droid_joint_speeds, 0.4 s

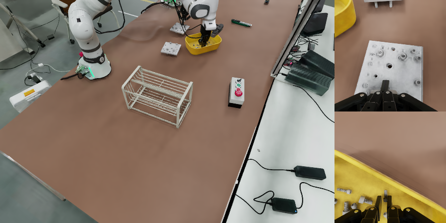R joints 48 50 -2 -80 3 130 53, 489 11 26, 0 0 -100, -13 -99 0, 14. L joints -51 6 -8 -153 -122 165 144, 241 174 50, 7 -53 -85, -99 -14 0, 0. Camera 861 -1133 869, -30 51 -81, 87 50 -1

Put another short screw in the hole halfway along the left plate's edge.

[0.01, -0.09, 0.05, -0.14, -0.25, 0.13, -0.64, 0.83, 0.00, 0.00, 0.00, 0.00, 0.00, 0.00, 0.00, 1.00]
